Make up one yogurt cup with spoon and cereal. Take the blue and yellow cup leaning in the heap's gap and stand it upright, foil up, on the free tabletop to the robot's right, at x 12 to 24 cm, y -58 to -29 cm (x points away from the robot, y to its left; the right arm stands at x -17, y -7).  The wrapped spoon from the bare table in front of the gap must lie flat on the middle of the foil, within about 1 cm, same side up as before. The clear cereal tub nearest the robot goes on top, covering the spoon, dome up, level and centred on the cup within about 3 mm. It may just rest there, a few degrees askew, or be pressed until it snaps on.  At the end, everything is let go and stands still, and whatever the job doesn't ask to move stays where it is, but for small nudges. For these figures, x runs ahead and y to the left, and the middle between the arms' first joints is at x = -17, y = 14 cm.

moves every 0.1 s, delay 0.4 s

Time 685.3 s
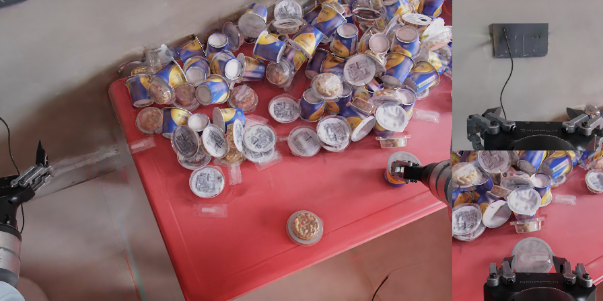C563 R596708347504585553600501492064e647622237 L412662339479523595598503521104e401676187

R480490487498498500500
R463496479496495500507
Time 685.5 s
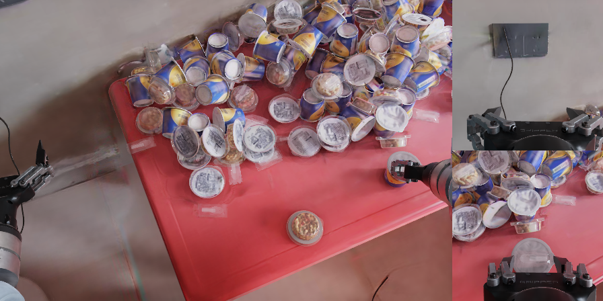C563 R596706347504585553600501492065e647621237 L412662339479523595598503521104e401676187

R454501472495494499507e500488528
R444504465494492500505e499487539
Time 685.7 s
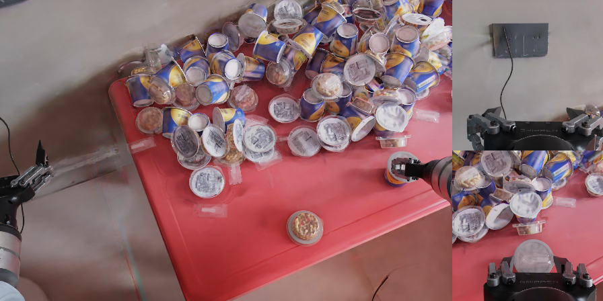C563 R594704345505585552600500491065e647620237 L412662339479523595598503521104e401676187

R442506461493492500500
R441506462493492499500
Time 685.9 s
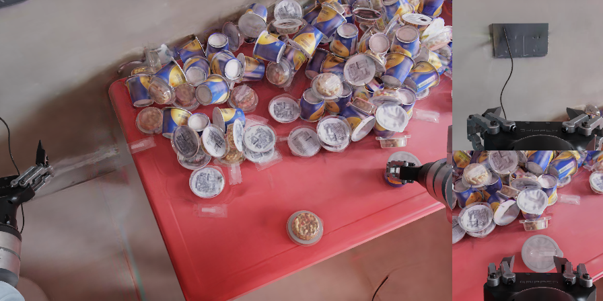C563 R588703342503587550600500494066e647619240 L412662339479523595598503521104e401676187

R441506461493492499500
R449505465494493499500
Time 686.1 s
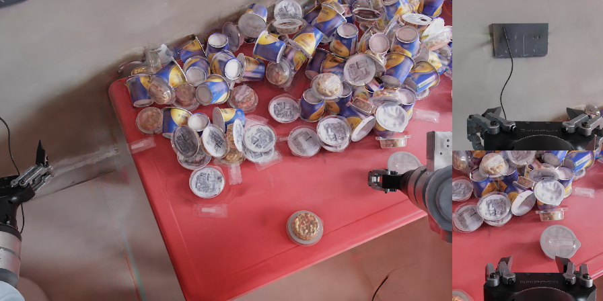C563 R577703335501589546600500498071e647617248 L412662339479523595598503521104e401676187

R456505469494493499500
R469504478496495500500
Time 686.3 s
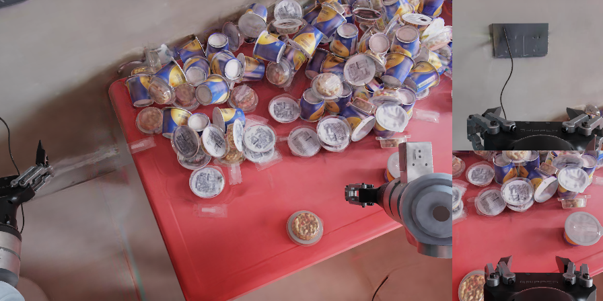C563 R565704328499591542600500503071e645616260 L412662339479523595598503521104e401676187

R480503486498497500500
R492502492
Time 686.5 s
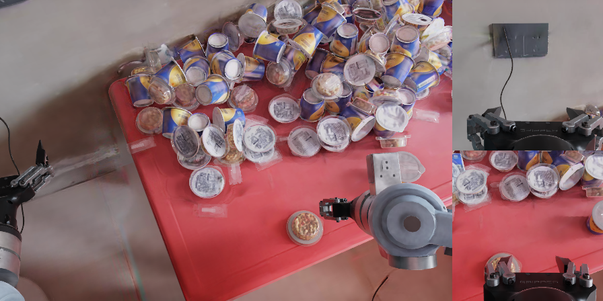C563 R553705321497593538600500508071e641614274 L412662339479523595598503521104e401676187

R498500497
hold
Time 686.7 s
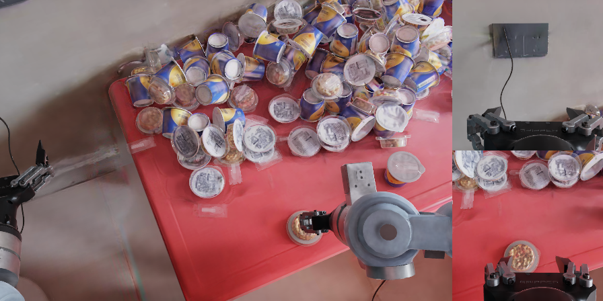C563 R546706317496594535599500512071e637613283 L412662339479523595598503521104e401676187

hold
hold
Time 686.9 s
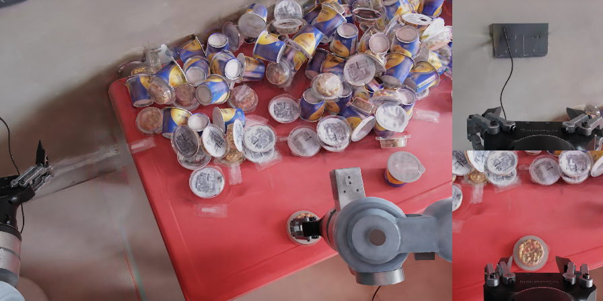C563 R544707315495594534599500513071e635613287 L412662339479523595598503521104e401676187

hold
R500503501
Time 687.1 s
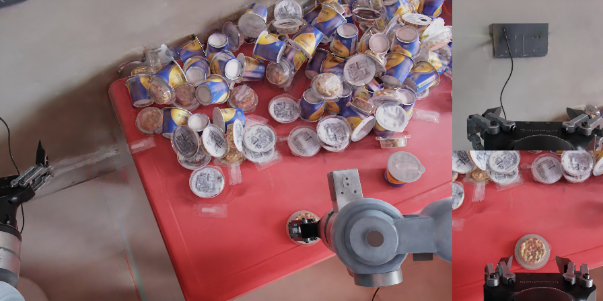C563 R544707315496594533599500512071e635613288 L412662339479523595598503521104e401676187

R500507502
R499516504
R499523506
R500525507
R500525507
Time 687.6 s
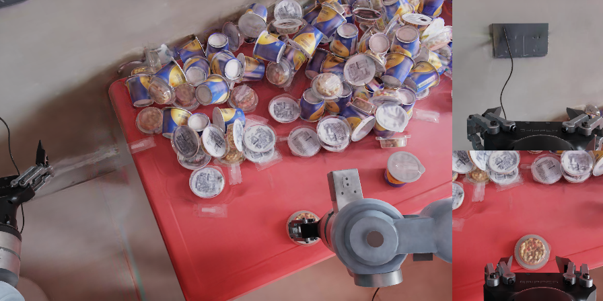C563 R544707315495594534599500513071e634613288 L412662339479523595598503521104e401676187

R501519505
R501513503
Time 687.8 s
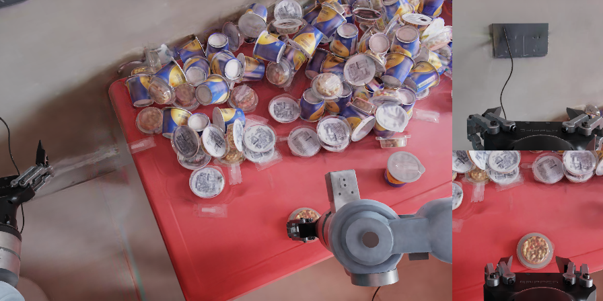C563 R543712317495594534599501513071e633614291 L412662339479523595598503521104e401676187

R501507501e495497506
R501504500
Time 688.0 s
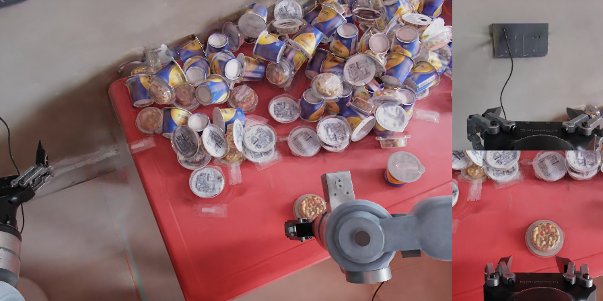C563 R542716318495594534599501513071e632614292 L412662339479523595598503521104e401676187

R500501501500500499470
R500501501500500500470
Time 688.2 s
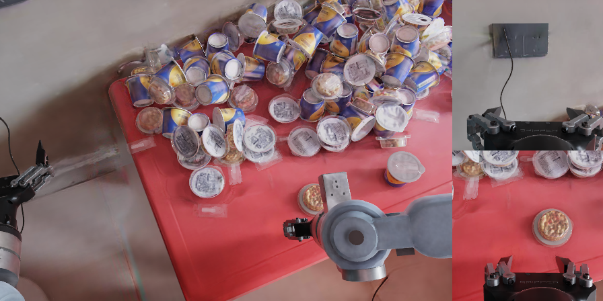C563 R543718319496594534599500512071e630615294 L412662339479523595598503521104e401676187

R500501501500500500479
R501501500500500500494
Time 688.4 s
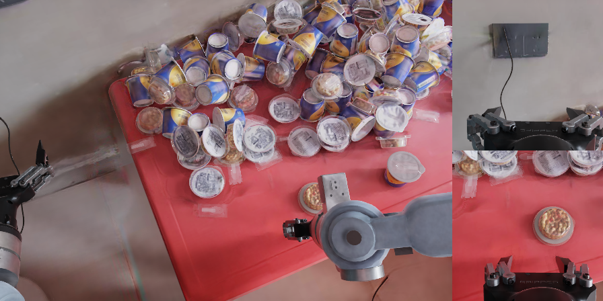C563 R543719319496594533599500512067e630614295 L412662339479523595598503521104e401676187

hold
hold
